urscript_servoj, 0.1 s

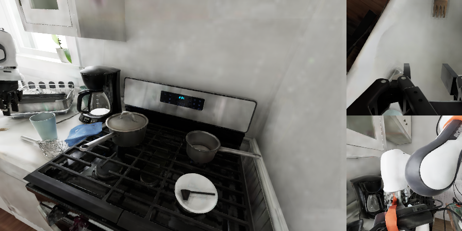R joints 19 -1 19 -140 14 135 81, 351 311 127, -13 11 -99, 80 60 -4, 44. Camera 123 -601 480, 83 34 -44, 42 -90 11
servoj([0.3329, -0.0219, 0.3252, -2.4437, 0.2409, 2.3639, 1.4203])
rq_move(127)

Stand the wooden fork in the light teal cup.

servoj([0.3312, 0.1770, 0.3464, -2.3763, 0.6761, 2.4213, 1.0963])
